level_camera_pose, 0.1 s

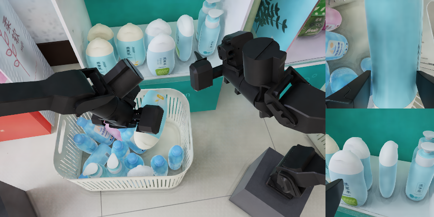R 121 492 410, -37 34 86, 92 0 40, 86. L -55 636 281, 45 89 8, 86 -41 -30, 36. Camera 887, 0 89 46, 100 0 0
R530623352463534586592500540086 L486659320545589508586459470036

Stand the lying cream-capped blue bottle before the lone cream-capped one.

L485653322553584514585447496026
